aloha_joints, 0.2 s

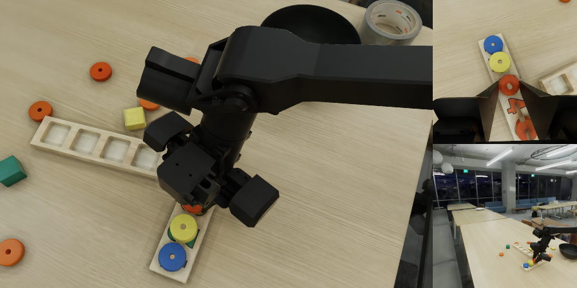R joints -12 135 118 -62 -23 -65, 502 -42 32, 25 34 -91, 81 -58 0, 33. Camera 456 129 549, 4 -44 -89, -100 -9 -1
[-0.214, 2.355, 2.052, -1.083, -0.398, -1.126, 0.38]

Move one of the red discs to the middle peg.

[-0.216, 2.356, 2.043, -1.078, -0.402, -1.126, 0.56]
